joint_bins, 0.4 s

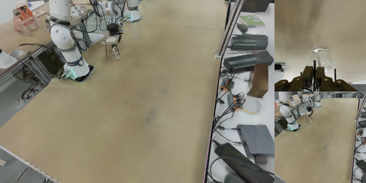R joints 47 27 34 -125 -34 94 -2, 156 306 86, 26 -74 -62, 95 31 3, 4. Camera 858 -592 752, -34 56 -75, 91 40 -11

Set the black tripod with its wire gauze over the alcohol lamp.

131 141 123 132 122 134 135 0
